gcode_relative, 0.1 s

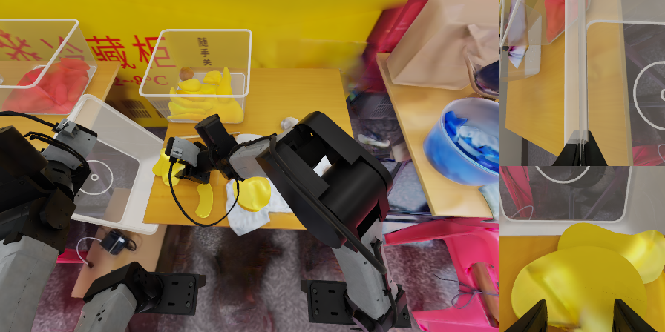R 305 216 14, 0 86 -51, 100 0 1, 42. L 238 420 181, 56 69 -46, -2 -55 -83, 3. Camera 58 -4 547, 44 4 -90, 4 -100 -2

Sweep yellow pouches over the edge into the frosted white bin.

T1 G91 G1 X-1.1 Y12.1 Z-0.5 A0.5 B0.0 C0.1 S42.1
T2 G91 G1 X0.0 Y0.0 Z0.0 A0.0 B0.0 C0.0 S0.0
